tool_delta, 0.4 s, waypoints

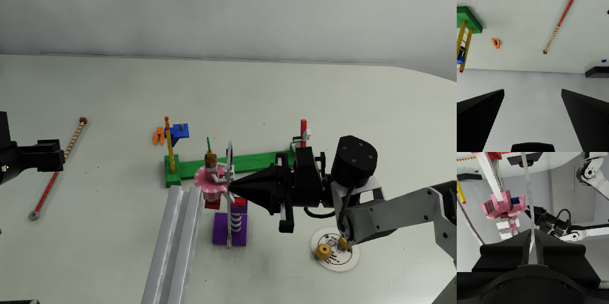R 12 490 360, -100 2 6, -6 -14 -99, 4. L -330 449 409, -4 58 81, -100 1 -5, 75. Camera 708, 0 75 67, 100 0 0

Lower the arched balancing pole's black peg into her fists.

R505499499499501501496 L500500500500500500501
